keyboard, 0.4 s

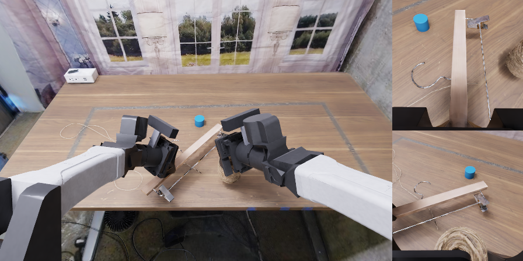R 94 519 370, -37 61 71, 89 0 46, 63. L -92 573 379, 52 70 49, 74 -8 -66, 24. Camera 647, -1 73 69, 100 2 0

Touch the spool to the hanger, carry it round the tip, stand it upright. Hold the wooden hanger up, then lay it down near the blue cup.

R> d17 f1 w12 e2 x41 L> d26 r12 w3 e11 x24
